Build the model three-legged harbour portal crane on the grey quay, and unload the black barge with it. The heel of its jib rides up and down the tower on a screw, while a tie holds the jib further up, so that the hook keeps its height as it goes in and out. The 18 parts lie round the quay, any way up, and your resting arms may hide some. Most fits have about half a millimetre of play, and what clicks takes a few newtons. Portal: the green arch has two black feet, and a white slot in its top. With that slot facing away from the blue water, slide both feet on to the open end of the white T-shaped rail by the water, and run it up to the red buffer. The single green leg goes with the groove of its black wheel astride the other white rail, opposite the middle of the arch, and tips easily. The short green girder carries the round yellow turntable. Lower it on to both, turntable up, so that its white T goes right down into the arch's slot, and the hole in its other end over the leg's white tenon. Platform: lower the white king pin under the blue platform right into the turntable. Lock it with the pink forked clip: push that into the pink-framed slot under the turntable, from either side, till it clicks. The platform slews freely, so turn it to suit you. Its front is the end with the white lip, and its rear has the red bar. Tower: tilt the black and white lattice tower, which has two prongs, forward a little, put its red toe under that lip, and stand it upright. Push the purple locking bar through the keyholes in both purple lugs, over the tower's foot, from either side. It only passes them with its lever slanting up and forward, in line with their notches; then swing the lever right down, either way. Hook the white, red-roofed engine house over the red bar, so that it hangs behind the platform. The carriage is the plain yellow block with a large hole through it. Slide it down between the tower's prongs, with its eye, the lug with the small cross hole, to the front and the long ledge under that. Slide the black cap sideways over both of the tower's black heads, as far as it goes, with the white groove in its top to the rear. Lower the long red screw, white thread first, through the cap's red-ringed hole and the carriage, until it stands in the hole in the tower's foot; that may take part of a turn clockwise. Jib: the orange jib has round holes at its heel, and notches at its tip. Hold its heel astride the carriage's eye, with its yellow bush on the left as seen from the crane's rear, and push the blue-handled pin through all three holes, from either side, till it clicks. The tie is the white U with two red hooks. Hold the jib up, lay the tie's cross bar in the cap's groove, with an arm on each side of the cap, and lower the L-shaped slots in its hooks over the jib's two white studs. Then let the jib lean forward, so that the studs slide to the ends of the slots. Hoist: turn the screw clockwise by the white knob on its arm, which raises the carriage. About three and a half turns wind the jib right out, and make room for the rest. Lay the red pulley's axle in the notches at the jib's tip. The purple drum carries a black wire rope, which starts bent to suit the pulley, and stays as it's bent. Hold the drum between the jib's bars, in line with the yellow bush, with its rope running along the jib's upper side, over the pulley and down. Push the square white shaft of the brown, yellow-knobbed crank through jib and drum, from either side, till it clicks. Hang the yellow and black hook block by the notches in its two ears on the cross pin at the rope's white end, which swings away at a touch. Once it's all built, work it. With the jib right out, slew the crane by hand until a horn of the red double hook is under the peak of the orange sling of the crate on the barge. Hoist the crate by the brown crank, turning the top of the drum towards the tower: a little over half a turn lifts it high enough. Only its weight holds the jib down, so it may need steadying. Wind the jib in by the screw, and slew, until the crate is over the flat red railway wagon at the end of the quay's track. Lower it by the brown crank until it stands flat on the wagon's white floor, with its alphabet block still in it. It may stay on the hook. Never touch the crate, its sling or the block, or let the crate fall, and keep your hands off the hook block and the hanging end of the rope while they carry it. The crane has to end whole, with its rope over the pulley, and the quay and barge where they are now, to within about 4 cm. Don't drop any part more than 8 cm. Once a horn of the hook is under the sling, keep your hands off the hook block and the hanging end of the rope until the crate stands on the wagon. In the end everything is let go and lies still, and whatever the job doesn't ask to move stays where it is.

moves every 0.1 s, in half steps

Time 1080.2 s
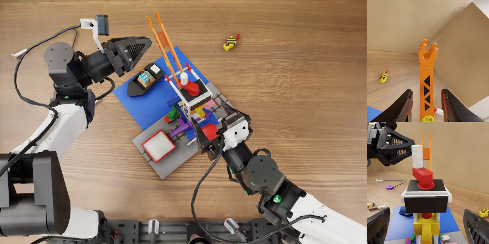C572 R511660312447505585585500553076 L475650352585501552537429440027

R505512490506498500500
R503510492506498500500
R500508494
R498502496
R496496496
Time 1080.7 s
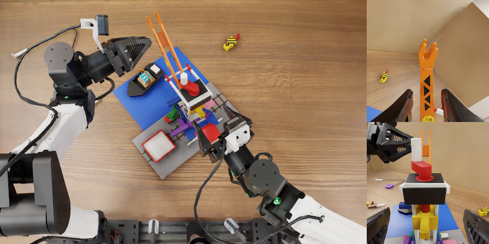C572 R512662311447504585585500553076 L475650352585501552537429440027

R496496496
R496496496
R498498498
hold
hold
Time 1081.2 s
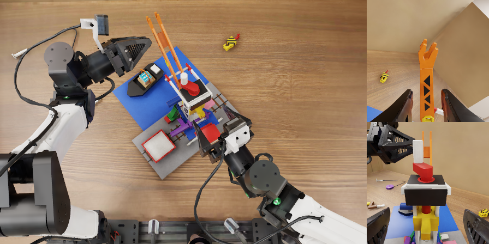C572 R511661311447503585585499553076 L475650352585501552537429440027

R491498513
R486496525502500502500
R486494525
R490484527
R490472529504502506500
